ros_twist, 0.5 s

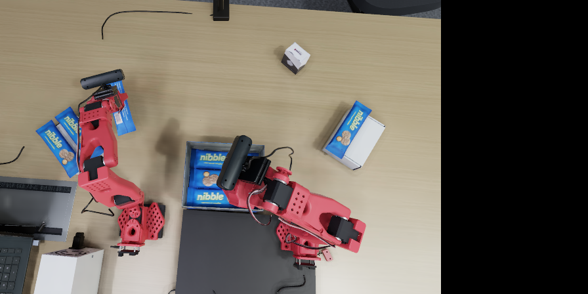R 75 -9 177, 18 44 -88, -98 15 -12, 47. L 277 289 66, 51 20 -83, -36 93 0, 36. Camera 3 -3 700, 25 2 -97, 7 -100 0

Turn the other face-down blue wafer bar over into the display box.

right_twist: {linear: {x: -0.011, y: -0.004, z: 0.025}, angular: {x: 0.37, y: 0.06, z: -0.24}}
right_gripper: {position: 0.052}
left_twist: {linear: {x: 0.017, y: -0.086, z: 0.116}, angular: {x: -0.06, y: -0.39, z: -0.09}}
left_gripper: {position: 0.030}
